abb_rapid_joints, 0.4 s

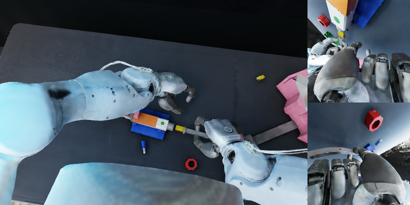R joints 94 -56 -44 117 -89 -30 -39, 364 -137 38, 11 36 -93, -97 26 -2, 10, tips -48 -85 193, -46 -99 194, -27 -76 98, -7 -80 92, 11 -87 83. L joints 97 -2 -52 62 -47 -12 13, 457 -102 34, -27 -38 -88, 89 -45 -8, 27, tips -47 78 196, -47 114 196, -22 76 100, -3 78 94, 16 85 83. Camera 201 -15 773, 33 2 -94, 5 -100 0
T_ROB_R: MoveAbsJ [94.0,-56.2,-44.1,116.7,-88.5,-29.9,-39.5], vmax, fine, tool0;
T_ROB_R: g_MoveTo 9.5;
T_ROB_R: Set_thumb [-48.3,-84.6,192.9];
T_ROB_R: Set_index [-45.6,-99.5,193.6];
T_ROB_R: Set_middle [-27.3,-75.6,98.1];
T_ROB_R: Set_ring [-7.1,-79.8,92.3];
T_ROB_R: Set_little [10.6,-87.4,83.4];
T_ROB_L: MoveAbsJ [97.3,-1.8,-52.3,61.8,-47.2,-12.3,12.5], vmax, fine, tool0;
T_ROB_L: g_MoveTo 27.4;
T_ROB_L: Set_thumb [-47.5,78.2,196.4];
T_ROB_L: Set_index [-46.6,113.7,196.3];
T_ROB_L: Set_middle [-22.1,75.8,99.6];
T_ROB_L: Set_ring [-2.7,77.8,94.5];
T_ROB_L: Set_little [15.8,84.7,83.4];

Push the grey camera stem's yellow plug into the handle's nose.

T_ROB_R: MoveAbsJ [94.5,-55.5,-45.4,116.4,-88.2,-30.9,-39.5], vmax, fine, tool0;
T_ROB_R: g_MoveTo 0.0;
T_ROB_R: Set_thumb [-48.4,-84.4,193.0];
T_ROB_R: Set_index [-45.9,-100.3,194.0];
T_ROB_L: MoveAbsJ [96.7,-2.4,-51.4,61.6,-48.2,-12.0,12.0], vmax, fine, tool0;
T_ROB_L: g_MoveTo 29.5;
T_ROB_L: Set_thumb [-47.3,78.4,196.3];
T_ROB_L: Set_index [-46.5,113.5,196.3];
